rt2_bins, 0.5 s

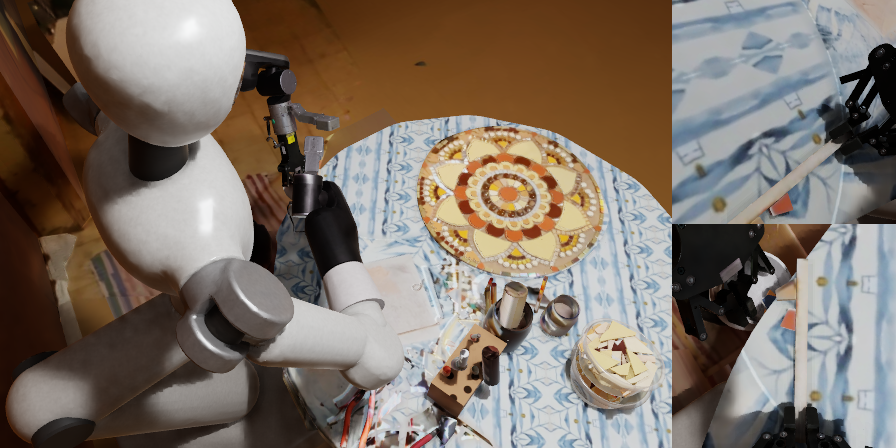R 317 142 15, 27 39 -88, 83 -56 0, 8. L 324 245 -13, -15 -60 -79, -86 -32 40, 5. Camera -46 -569 1208, 27 46 -85, 86 -51 0

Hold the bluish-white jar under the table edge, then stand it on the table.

0 120 133 128 127 129 129 255 114 122 128 127 128 127 255
